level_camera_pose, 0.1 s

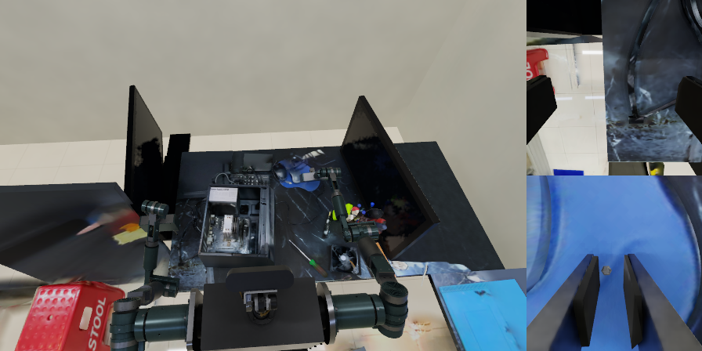R 277 1374 913, -6 89 46, 99 0 13, 16. L -455 1257 529, 1 100 3, 100 -1 7, 80. Camera 1393, 0 83 56, 100 0 0
R569843478494589546599500513016 L386814382501600503600499507080

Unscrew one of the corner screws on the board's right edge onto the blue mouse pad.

R569842478494589546599500513014
